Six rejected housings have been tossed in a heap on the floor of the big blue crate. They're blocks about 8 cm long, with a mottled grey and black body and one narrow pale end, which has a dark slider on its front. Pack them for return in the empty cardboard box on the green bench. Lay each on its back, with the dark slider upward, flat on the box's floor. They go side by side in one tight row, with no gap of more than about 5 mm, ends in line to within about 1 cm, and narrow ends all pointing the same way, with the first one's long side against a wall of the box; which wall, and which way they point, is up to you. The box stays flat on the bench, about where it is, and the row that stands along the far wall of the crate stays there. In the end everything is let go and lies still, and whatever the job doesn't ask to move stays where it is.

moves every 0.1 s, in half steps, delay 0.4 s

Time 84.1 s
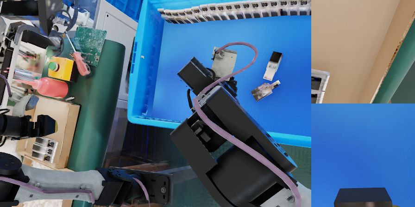C562 R447697294478588542590535475023 L327655260508599491599493511094

R406374531547524552490 L594484527491452487500
R419382530541518545490 L575486522495464488500
R421380530540520549490 L578484519495462488500
R421380530541522551490 L582484520493458488500
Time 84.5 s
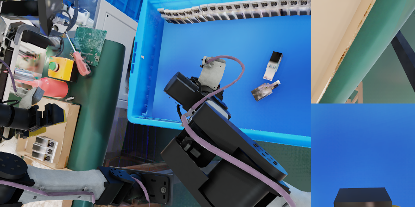C562 R438693293471581551583548472023 L338653264512599489595492529094

R410374522543524553490 L595484523489454487500
R401376509542522555490 L606482528489452485500
R401382509540524557490 L605480525487450485500
R402382513539526559490 L604480523487446485500
